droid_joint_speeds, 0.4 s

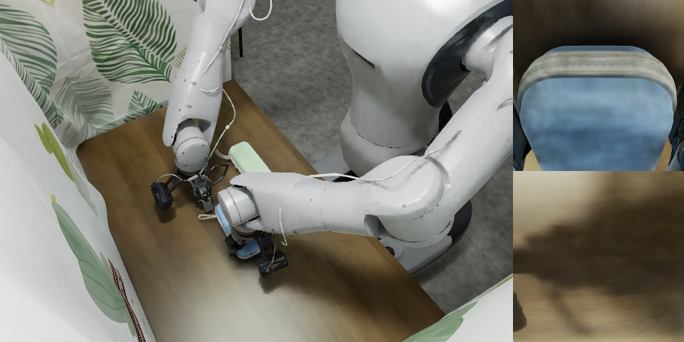R joints 8 -87 -61 -58 72 26 35, 471 -126 11, 1 -1 -100, -3 -100 1, 120. L joints 8 -76 22 -66 -153 30 50, 430 78 14, -1 -3 -100, 100 -3 0, 83. Camera 587 410 873, -28 -50 -82, -87 50 -1

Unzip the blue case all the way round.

[0.14, 0.15, 0.03, -0.49, 0.07, 0.10, -0.31, 0.00, 0.00, 0.00, 0.00, 0.00, 0.00, 0.00, 0.00, 0.50]
